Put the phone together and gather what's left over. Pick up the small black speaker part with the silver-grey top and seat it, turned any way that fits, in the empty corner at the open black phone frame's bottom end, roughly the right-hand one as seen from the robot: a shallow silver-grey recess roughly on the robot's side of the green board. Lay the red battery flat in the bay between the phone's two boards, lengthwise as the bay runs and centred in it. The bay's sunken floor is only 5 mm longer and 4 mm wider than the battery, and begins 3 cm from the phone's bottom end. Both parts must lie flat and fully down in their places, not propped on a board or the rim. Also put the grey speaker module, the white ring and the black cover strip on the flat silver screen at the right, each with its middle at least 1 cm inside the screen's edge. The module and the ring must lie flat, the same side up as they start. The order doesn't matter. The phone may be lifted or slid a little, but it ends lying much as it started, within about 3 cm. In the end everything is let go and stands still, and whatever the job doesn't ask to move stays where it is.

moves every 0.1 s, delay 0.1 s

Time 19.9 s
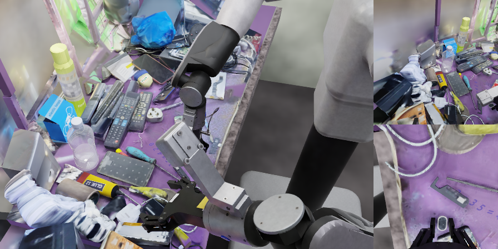C547 R500702403498600495408500540021e541602467 L483631329436559549561499579071e595633302

R500501501500500499489
R500494501500500500492
R500487501500500500492
R502479509500499501492e497479513
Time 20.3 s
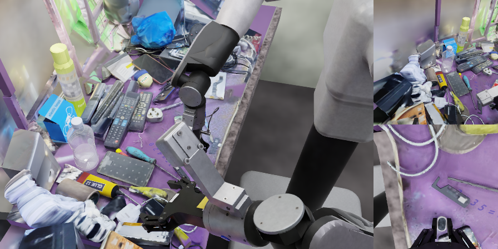C547 R500701403499600494409501540016e541600467 L483631329436559549561499579071e595633302

R504475518500497501490e498472521
R500483517501497501490
R498493508
hold
